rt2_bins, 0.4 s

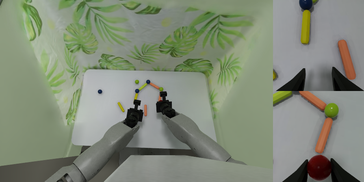R 458 -102 64, 62 6 -78, 11 -99 2, 34. L 400 72 65, 59 -13 -79, -21 -98 0, 41. Base. Head 0 66. Camera 159 63 984, 39 1 -92, 0 -100 -1

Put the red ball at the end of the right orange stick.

0 121 136 122 133 126 76 189 128 128 128 128 128 128 137 128 128 128 128 128
